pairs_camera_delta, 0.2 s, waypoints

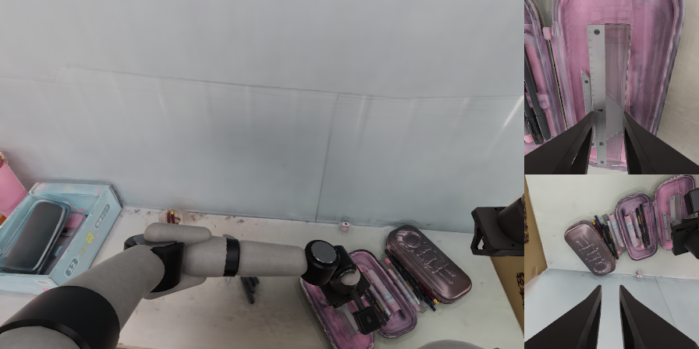R 374 126 534, 0 56 83, -100 1 0, 17. L 179 299 749, 3 71 70, -93 29 -25, 28. Camera 792, -2 -71 -70

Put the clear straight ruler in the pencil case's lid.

R: position x=+0 y=+0 z=+0 rotation rx=+0.1 ry=+0.0 rz=-0.1 grip=+1 | L: position x=-1 y=+8 z=+5 rotation rx=-0.2 ry=+0.0 rz=+0.6 grip=-4
